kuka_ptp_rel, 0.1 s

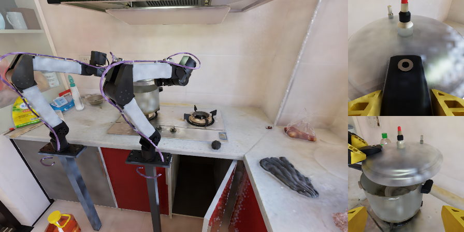R joints -38 65 58 -37 -75 -42, 290 -250 321, 74 65 -18, 66 -75 -1, 74. L joints -28 79 63 -4 17 6, 368 -16 301, 66 -67 -32, -71 -70 0, 45. Camera -529 -425 542, 87 12 -48, 14 -99 0

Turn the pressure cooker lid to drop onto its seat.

R: GRIP(74.6)
L: PTP_REL {A1 0.10, A2 0.21, A3 0.27, A4 -0.53, A5 0.20, A6 0.10}
L: GRIP(0.0)
